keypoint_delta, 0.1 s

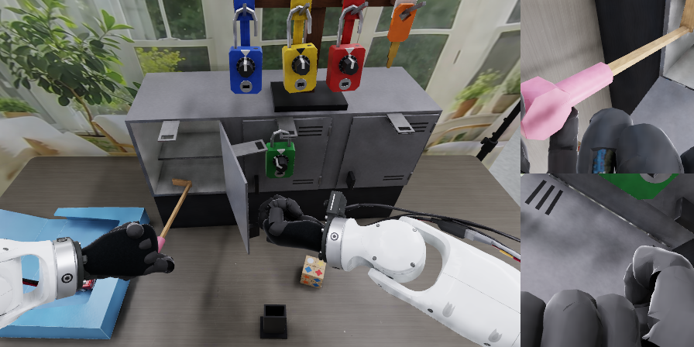R 26 458 397, -16 21 97, 99 0 16, 0, tips -18 -150 191, -13 -144 183, -16 -120 109, -5 -119 103, 9 -115 89. L -210 516 297, -18 92 35, 86 -2 51, 29, tips -34 153 179, -20 180 176, -9 140 101, 4 137 77, 16 137 66. Camera 697, 0 69 73, 100 0 0

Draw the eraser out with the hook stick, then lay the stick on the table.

R500500500500500500500500500t500500500r500500500l500500500 L501500502475500486525499515t500500500i500500500l500500500
